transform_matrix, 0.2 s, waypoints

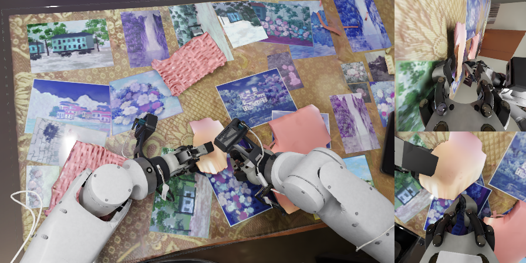R 352 -59 18, 35 35 -87, 71 -71 0, 0. L 365 20 41, 40 -83 -38, 17 -34 93, 51. Camera 155 185 853, 30 -18 -94, -4 -98 18
right matrix: 0.614 0.708 0.349 0.352 0.614 -0.706 0.353 -0.059 0.496 -0.002 -0.868 0.018; gripper: 0.000
left matrix: 0.899 0.168 0.404 0.365 0.438 -0.339 -0.833 0.020 -0.003 0.926 -0.378 0.041; gripper: 0.051

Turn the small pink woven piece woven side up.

right matrix: 0.614 0.708 0.349 0.352 0.613 -0.706 0.353 -0.059 0.496 -0.003 -0.868 0.018
left matrix: 0.899 0.168 0.404 0.365 0.438 -0.339 -0.833 0.019 -0.003 0.926 -0.378 0.044; gripper: 0.009
